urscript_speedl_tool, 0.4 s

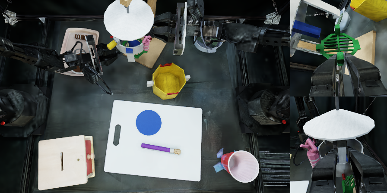R 11 451 315, -99 5 9, 9 5 99, 14. L -83 595 320, 95 13 28, 2 89 -46, 11. Camera 721, 1 97 24, 100 -1 0

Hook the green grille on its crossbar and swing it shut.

speedl(in_tool([0.000, 0.000, 0.000, 0.00, 0.00, 0.00]), a=5) # right
rq_move(255) # right
speedl(in_tool([0.031, -0.022, -0.014, -0.26, -0.01, -0.65]), a=5) # left
rq_move(255) # left
